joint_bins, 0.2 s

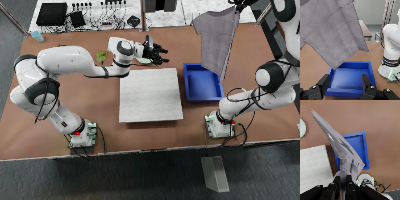R joints 7 -15 1 -74 2 60 22, 377 -453 660, 0 0 -100, -20 -98 0, 13. L joints -49 0 -12 -119 -97 153 111, 314 -118 415, -1 -93 -37, -100 1 -1, 64. Camera -286 29 1193, 38 -2 -93, -7 -100 0

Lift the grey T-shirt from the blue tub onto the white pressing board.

128 128 128 128 128 128 128 0 128 128 128 128 128 128 128 182
